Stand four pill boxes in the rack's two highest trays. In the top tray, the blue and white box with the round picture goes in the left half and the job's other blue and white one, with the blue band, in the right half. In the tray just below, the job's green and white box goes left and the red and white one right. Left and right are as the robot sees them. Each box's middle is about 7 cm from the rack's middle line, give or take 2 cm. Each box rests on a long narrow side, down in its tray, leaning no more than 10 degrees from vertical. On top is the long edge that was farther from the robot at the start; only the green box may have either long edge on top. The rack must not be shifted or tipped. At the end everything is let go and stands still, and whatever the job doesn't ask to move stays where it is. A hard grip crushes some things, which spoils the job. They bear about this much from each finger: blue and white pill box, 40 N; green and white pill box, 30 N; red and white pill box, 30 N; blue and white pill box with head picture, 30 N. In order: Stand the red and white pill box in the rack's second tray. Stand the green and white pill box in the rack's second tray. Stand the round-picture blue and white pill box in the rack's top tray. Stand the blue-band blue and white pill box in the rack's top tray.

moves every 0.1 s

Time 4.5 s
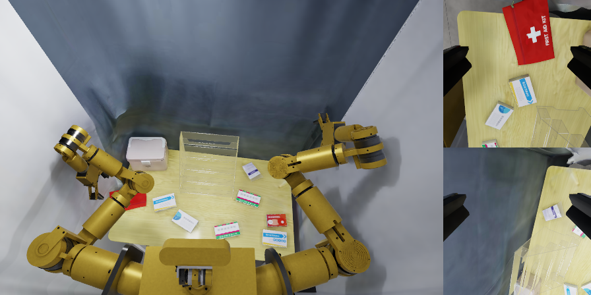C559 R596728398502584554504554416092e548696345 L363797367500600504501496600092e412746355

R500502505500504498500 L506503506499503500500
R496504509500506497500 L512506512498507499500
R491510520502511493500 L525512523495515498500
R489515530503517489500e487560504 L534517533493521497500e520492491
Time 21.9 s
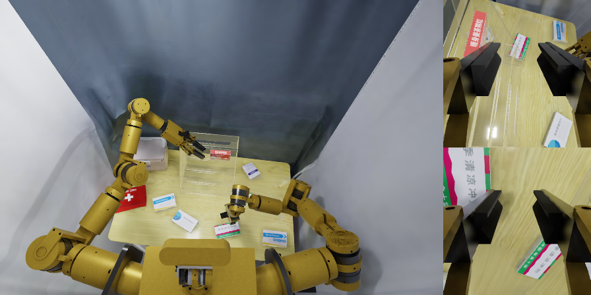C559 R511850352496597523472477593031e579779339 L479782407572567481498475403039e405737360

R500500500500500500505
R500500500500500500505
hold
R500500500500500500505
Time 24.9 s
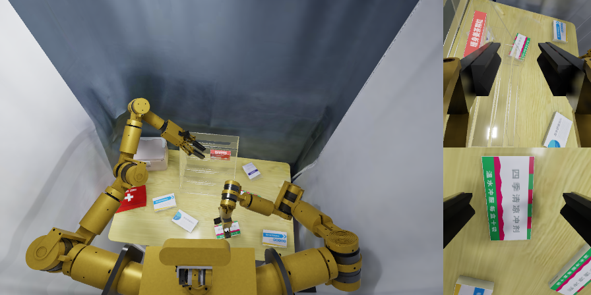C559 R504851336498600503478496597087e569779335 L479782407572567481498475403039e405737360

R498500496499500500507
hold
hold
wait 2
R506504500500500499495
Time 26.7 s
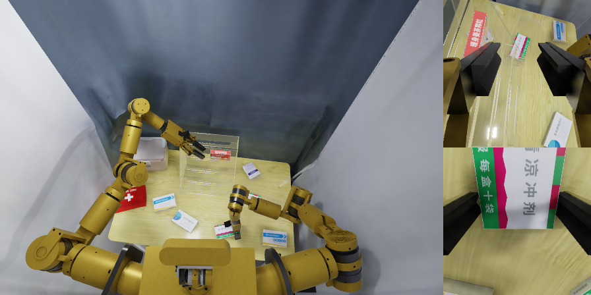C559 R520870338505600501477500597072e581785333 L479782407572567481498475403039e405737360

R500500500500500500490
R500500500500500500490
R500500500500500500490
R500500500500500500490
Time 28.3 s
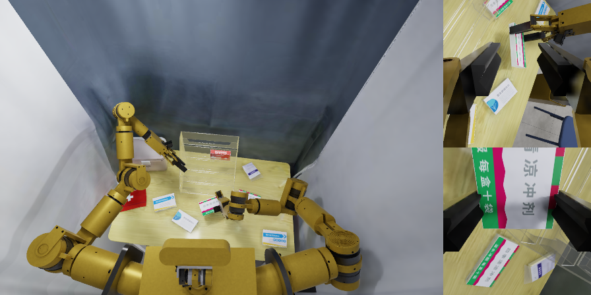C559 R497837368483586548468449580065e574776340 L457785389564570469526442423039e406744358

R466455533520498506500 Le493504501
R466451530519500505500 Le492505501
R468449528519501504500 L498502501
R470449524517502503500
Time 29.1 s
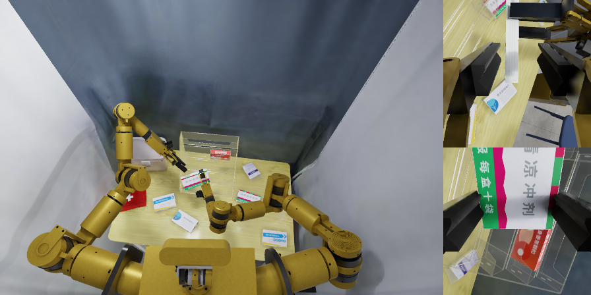C559 R477804387480558579475419553065e556764339 L457785389564570468526442423039e405746359

R498497501 Le494504501
L498502500
hold
hold
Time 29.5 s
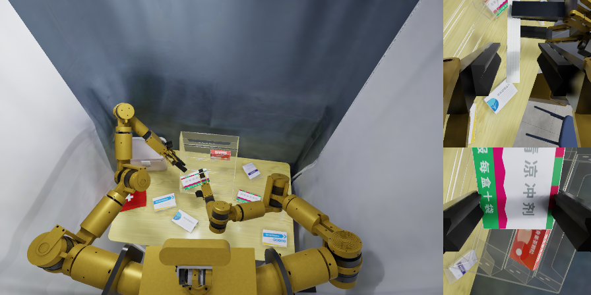C559 R477804387480557579475419552065e555764339 L457786389563571468526442423039e404746359

hold
hold
hold
hold
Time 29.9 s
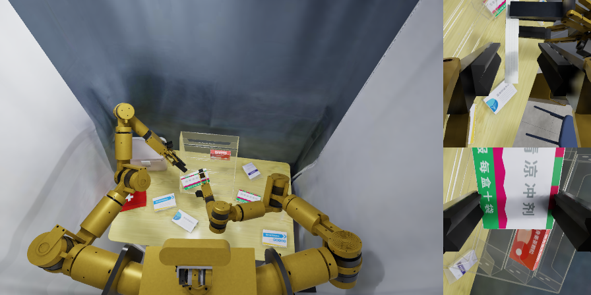C559 R477804387480557579475418552065e555764339 L457786389563571468526442423039e404747359

L503504500
L506508500
L511515497500501500495
L516521495500502500495
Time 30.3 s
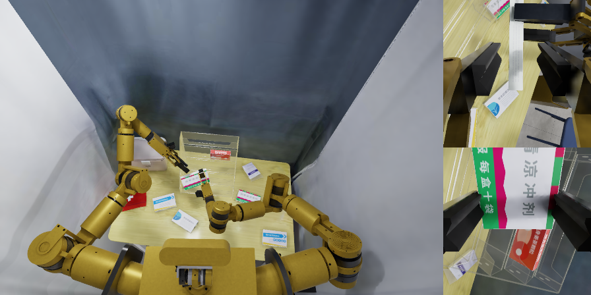C559 R477804387480557579475418552065e555764339 L460790389564570469526442422037e404749358

L516521493500501500490
L515519492499501500491
L512513494499501500490e499512495
L507508495500500501490e497510497
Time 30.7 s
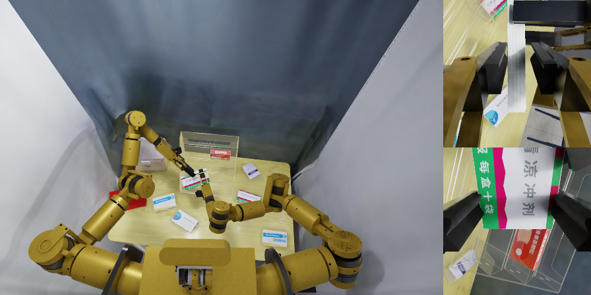C559 R477804387480557579475419552065e555764339 L466796386563570468525442422023e406753355

L501506498500500501490
L500503499500500500490
L500500499500500500491
L500500499500500500492
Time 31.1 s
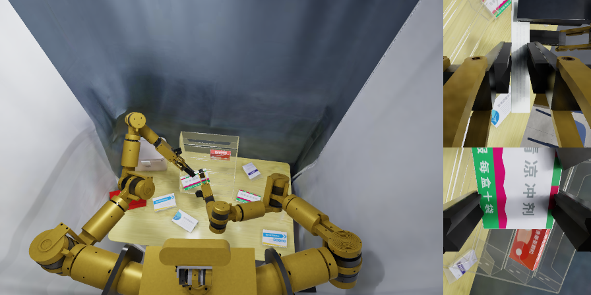C559 R477804387480557579475419552065e555764339 L466797387563571468526442422015e406755355

L500500499500500500495
L500500499500500500495
R500499499500500500527 L500500500500500500505
R500499499500500500527
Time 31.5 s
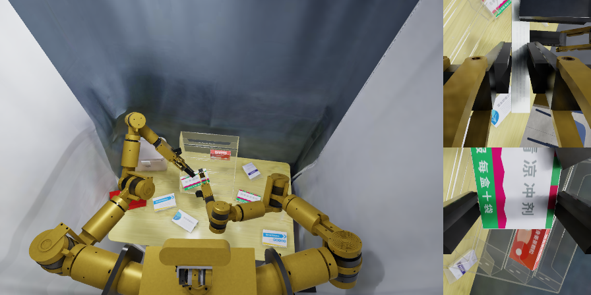C559 R477803387480557580475418552079e555764339 L466797386563571468526442422015e406755355

R503497497500500500519
R506495495
R510491491 L498496508505502499500
R513488488 L495492516509504499500e489494506
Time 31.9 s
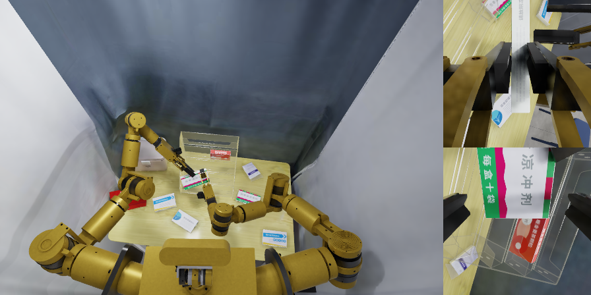C559 R480800384480557580475418552091e555763340 L466796388563571470523446419015e405753355

R510490490 L492483534519509500500e487481512
R507493494 L488477549528513502500
R504496497 L495470556532514505500
L503468558533516508500
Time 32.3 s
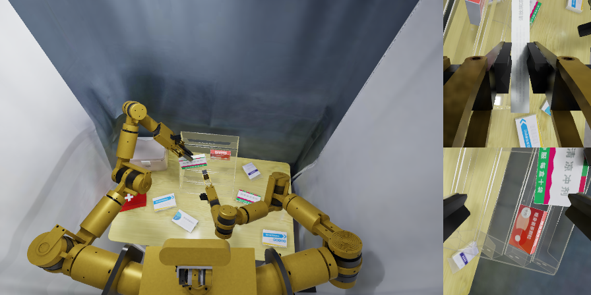C559 R482798381479557580476418552091e556763340 L464787408556582490505484401015e403742360

L509473549527514510500
L512479539522511511500
L509493523513506508500
L505504510506502504500
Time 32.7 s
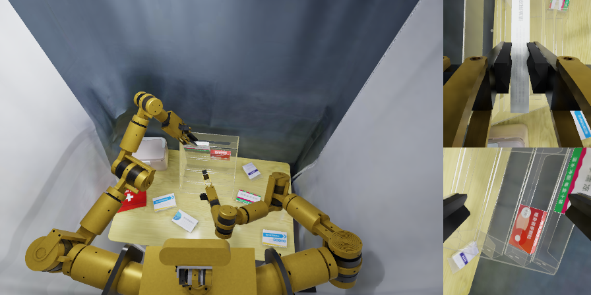C559 R482798381479557580476418552091e556763340 L468781422546589506492511401015e407728360

L502508504
L501507502
L500504501
hold
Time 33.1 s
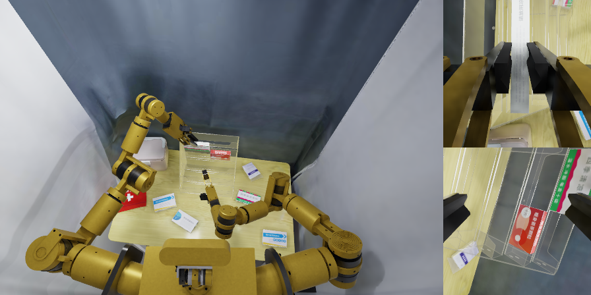C559 R482798381479557580476418552091e556763340 L468783423545589507492512401015e407729359

hold
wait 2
L499502500
L498503501
L497508501
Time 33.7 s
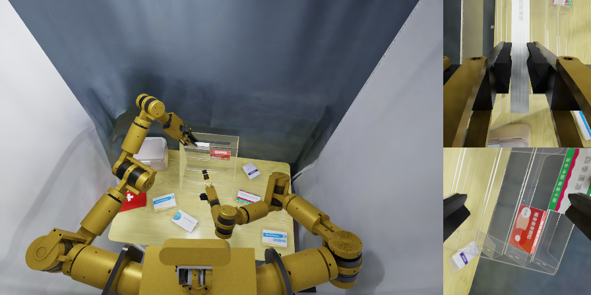C559 R482798381479557580476418552091e556763340 L468785423545589507491512401015e407730359

L496513502499499500500
L497519501
L498522500
L499524499
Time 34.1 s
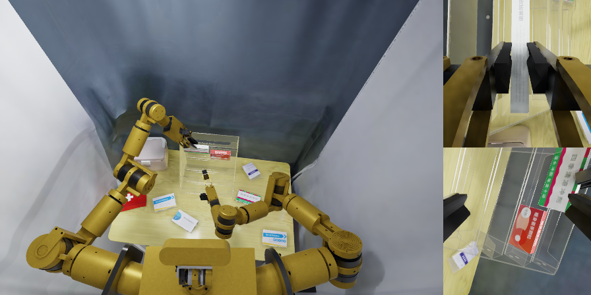C559 R482798381479557580476418552091e556763340 L467792423545589506492511401015e407735359

L499523499
L500519499
L500515500
L500510500e494509500
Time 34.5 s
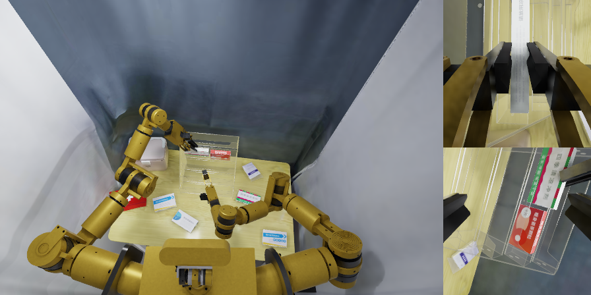C559 R482798381479557580476418552091e556763340 L467799423545589506492511401015e406740358

L500506499e493507500
L497505501501499501514
L499503500500500500509
L500501500500500500505
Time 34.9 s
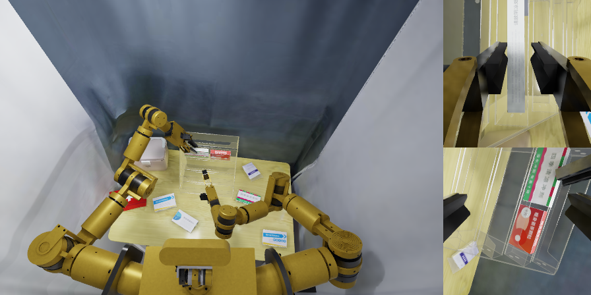C559 R482798381479557580476418552091e556763340 L467800423545589507492512401025e405742358

hold
hold
hold
hold
L499496499
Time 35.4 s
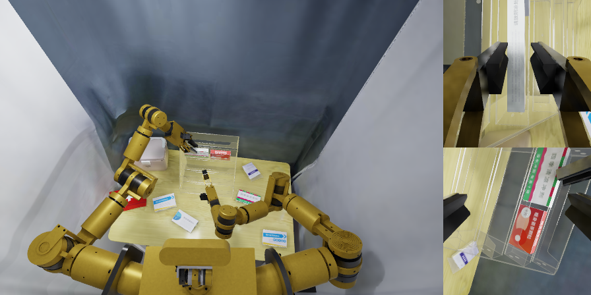C559 R482798381479557580476418552091e556763340 L467800423545589507492512401024e405742358

L498491499
L496483496
L494476494500501500500
L492484486502505500500
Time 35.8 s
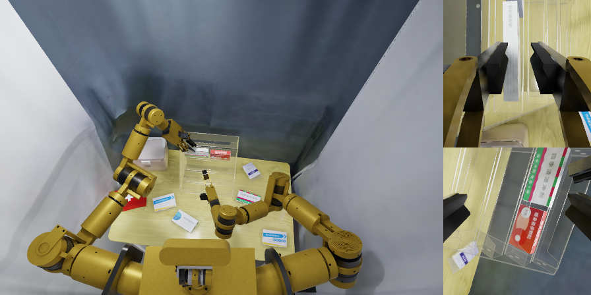C559 R482798381479557580476418552091e556763340 L465793421544589506490512401024e404742358

L491492477503507500500
L491510467502508501540
L490520462502510501540e492541488
L490531457501510502540e491546484
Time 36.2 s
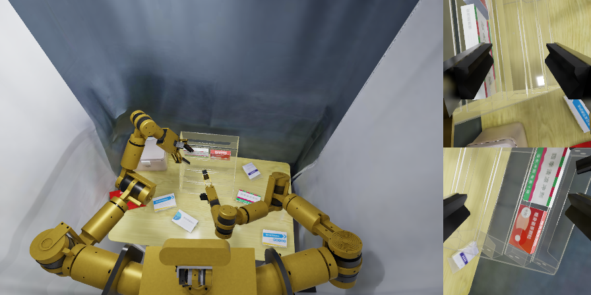C559 R482798381479557580476418552091e556763340 L461797407544590504477515404061e403755354

L488539457501509503536
L492545455501508504524
L493547455501507505512
L496548454500507505500e492542470
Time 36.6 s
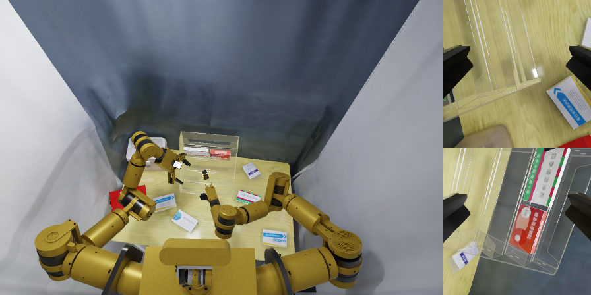C559 R482798381479557580476418552091e556763340 L457814389539592501466516407090e402773344

L497548453500507505500e488538470
L496548454501506507500
L498547452500506508500
L502545450500506508500
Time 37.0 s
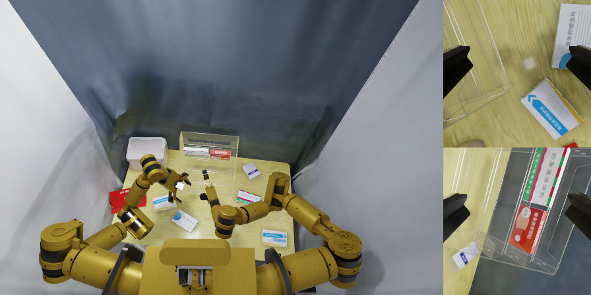C559 R482798381479557580476418552091e556763340 L455833371529596500456513411090e399786331

L503543450501505508500e493524468
L504540450500505509500e491519472
L500539453500504510500
L502526466501503506500
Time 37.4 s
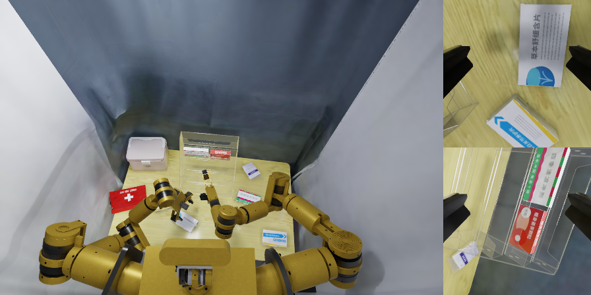C559 R482798381479557580476418552091e556763340 L456847355518598500451509413090e398793320

L503516476500502504500
L501508489e494501502
L501503496e493499506
L497500503
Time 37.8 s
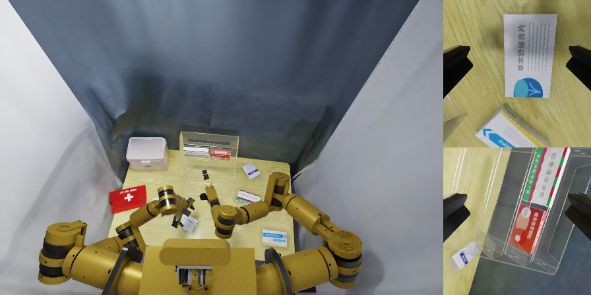C559 R482798381479557580476418552091e556763340 L457851348515599499449507414090e397795318

hold
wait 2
L497504501501500502500
L493509501501500505500
L487518502501500510500
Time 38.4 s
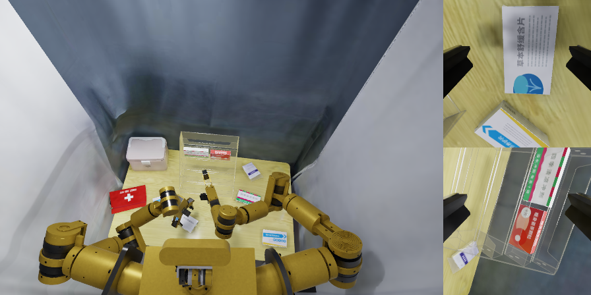C559 R482798381479557580476418552091e556763340 L454854349509600501449505414090e397794318

L482525503502500514500e501493511
L484526503502500512500e497495510
L485526506502500509500
L492524502501500504500
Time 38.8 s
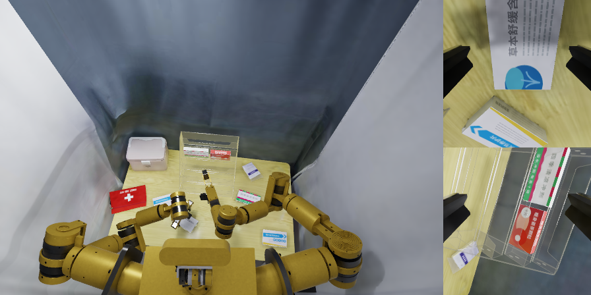C559 R482798381479557580476418552091e556763340 L450864350495600504449501414090e397793321

L496521500
L496515500499500501495e492500505
L497509500499500501495e493498508
L497503503501500500490
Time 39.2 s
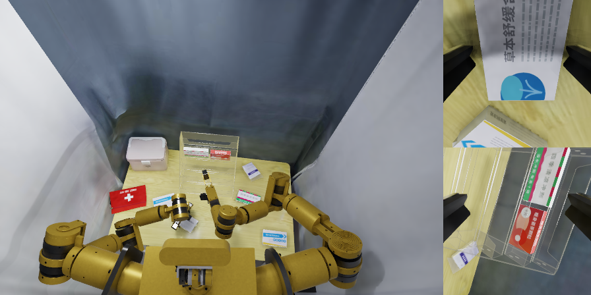C559 R482798381479557580476418552091e556763340 L449869350494600503448500414085e395793321

L499501501501500500490
L500501500500500500490
L500500500500500500490
L500500500500500500490
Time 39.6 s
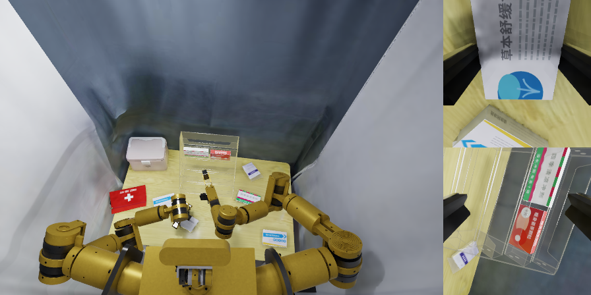C559 R482798381479557580476418552091e556763340 L448870351494600504448500414070e395793321

L500500499500500500490
L500500500500500500490
L500500500500500500495
R505496504498505502500 L500494500500500500495
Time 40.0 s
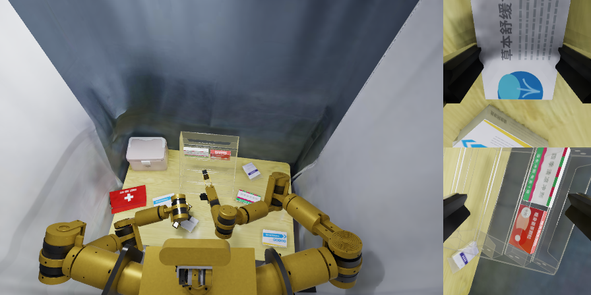C559 R483798382480557580476418553091e555762341 L448869350494600504448500414068e395793322

R510491507497509505500 L500489500500500500495
R519481512492517511500 L503476504501499499505
R528474518488523515500 L505465507503498498500
R528473521484524517500 L513457517508496493500
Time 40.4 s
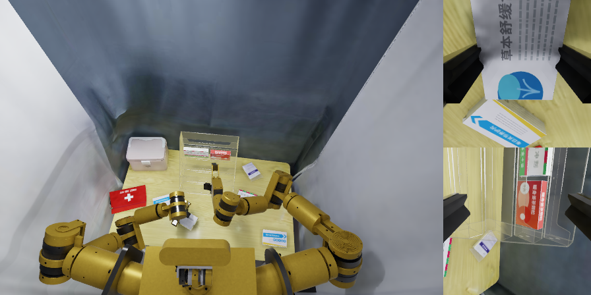C559 R492790387491566575506425566091e554759342 L449859353496600507451504413068e396791324

R526475521482524517500 L518454525512494490500e497494511
R521477522480521517500 L520452530515492488500e496493512
R517481522478518517500 L519451534516492488500
R515485522476516517500e511475519 L519451532515492488500
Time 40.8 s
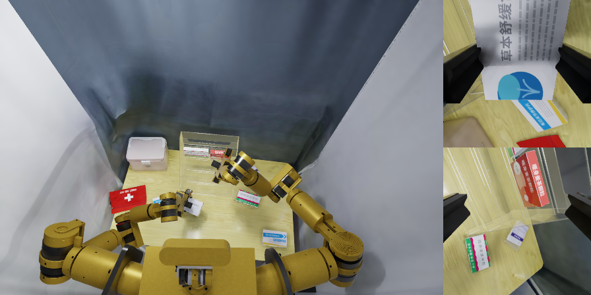C559 R500782395491584553543455578091e554751347 L457838365511595528465530411068e396789327

R512487521475515518500e514474520 L520450531515491488500
R509488520474514519495 L520449529515490488500
R504491515473513520495 L521448527514491488500
R498495506471510521490 L521450525513491489500
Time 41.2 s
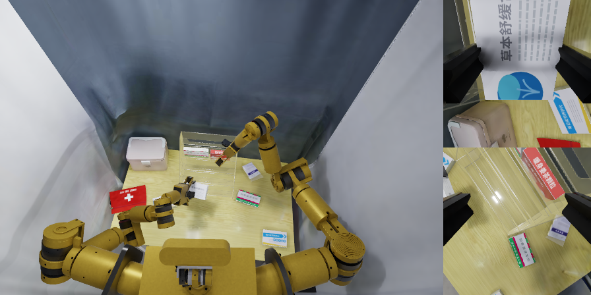C559 R502779401476594525563496578086e559742353 L464820377520586547483551416068e399787329

R494498498469507522490 L519452524512491490500
R491504489471502524490 L514466515508494494500e510486512
R489509483473499526490 L510478509505496496500e505487512
R488519479478496528490 L504488506503498498500
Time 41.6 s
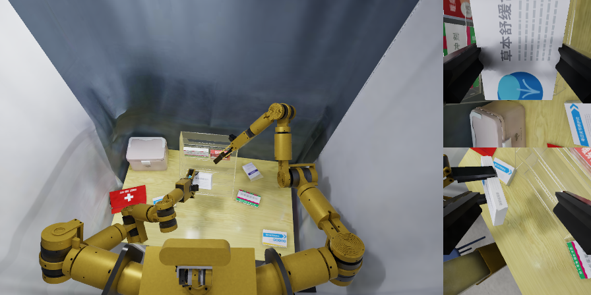C559 R497780395439578485553554565070e566744356 L471805384523577560498562422068e404782332

R487523478483494529490 L501497502
R492523483488496521490
R496518488493498514490
R498509494497499507490 Le496495507
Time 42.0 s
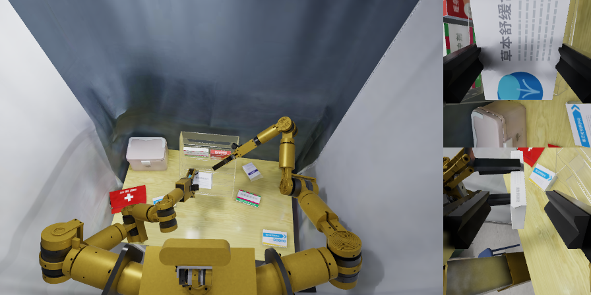C559 R493787389422555471531575559055e571757354 L471805384523576560499562422068e404781333

R500505498498500501490 Le496495507
R500500500500500500490 L499498502
R500500500500500500494
hold
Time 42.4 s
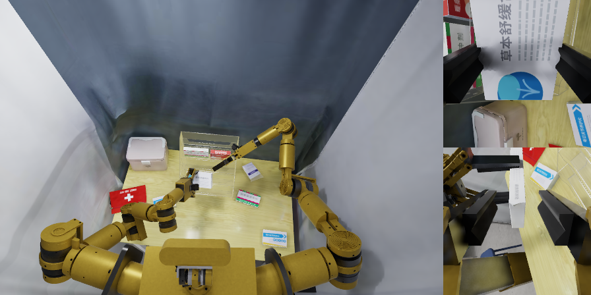C559 R493787389421554471530575558043e571758354 L471804384523576561498563422068e403780334

hold
hold
hold
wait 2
R496502499
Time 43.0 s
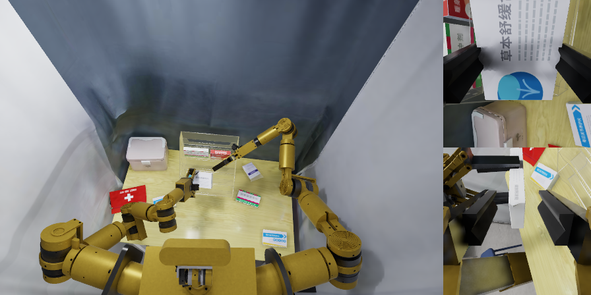C559 R493787389421554471530575558043e571758353 L471804384523576561499563422068e403780335

R492504498
R485508495501500500495
R479512494501499501495
R479513492500499501490
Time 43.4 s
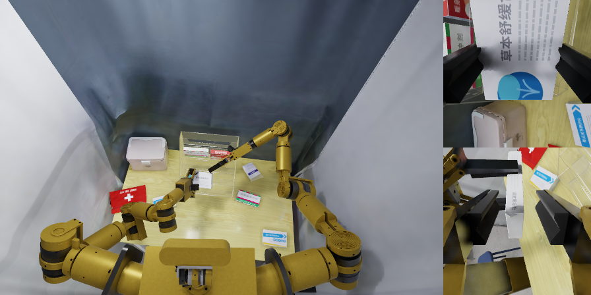C559 R487791388421554472530575559037e568760352 L471804384523576561499563422068e403780335

R482512491500499500491
R487509493500500500490
R491506496500500500490
R496503498500500500490
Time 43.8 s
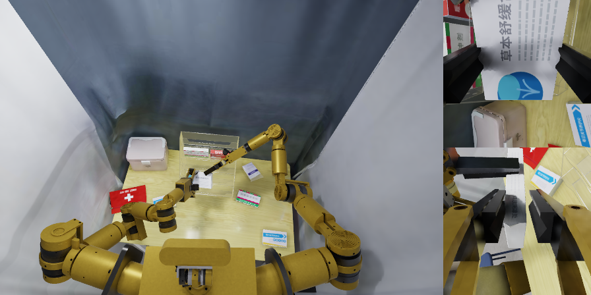C559 R482794386421554472530574560022e566762349 L471804384523576561499563422068e403780335

R499500499500500500490
R500500499500500500490
R500500500499500500491
R500501500499500500495
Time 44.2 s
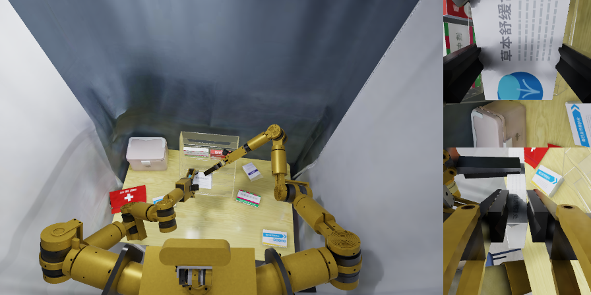C559 R482794386421554472529575560018e566762349 L471805384523576560498562422068e403780335

R500500500500500500495
R500500500500500500495
R500500500500500500505
hold
L499500500500500500524
